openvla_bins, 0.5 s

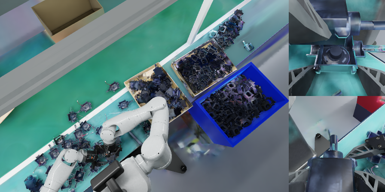R -218 395 1109, -7 81 58, -99 -11 2, 60. L -254 425 1167, 78 26 56, -11 95 -28, 54. Camera 1260, 0 -29 -96

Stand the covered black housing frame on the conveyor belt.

125 137 134 128 128 128 60 128 128 128 128 128 128 44
